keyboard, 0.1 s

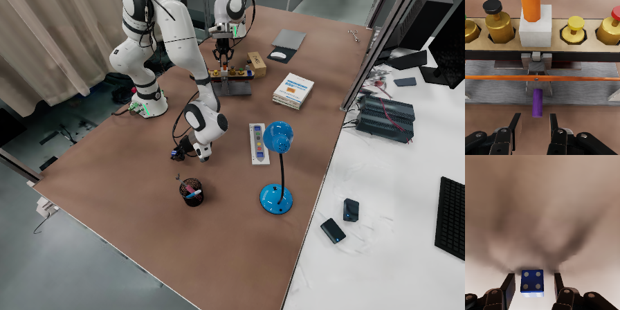R -290 834 615, -71 70 8, -11 0 -99, 49. L -59 743 1247, 3 81 -58, -100 0 -5, 36. Camera 849, -1 81 59, 100 1 0

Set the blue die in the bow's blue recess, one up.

R> x1 L> x1
